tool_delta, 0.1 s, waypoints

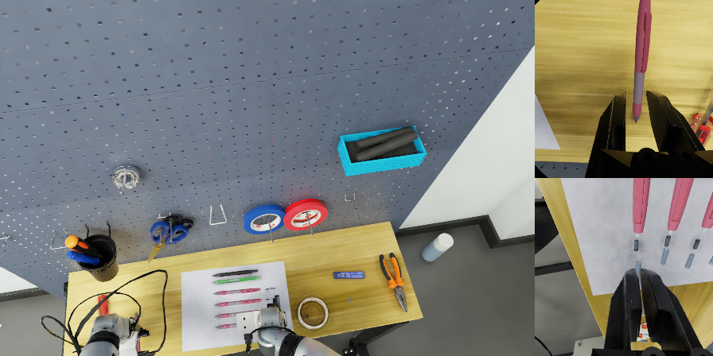R 32 1106 184, 9 98 17, -11 -16 98, 4. L -331 1105 150, -1 100 9, -98 1 -22, 19. Camera 1132, 1 87 49, 100 -1 0

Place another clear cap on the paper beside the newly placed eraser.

R500498509501501499496 L499504513498498500501
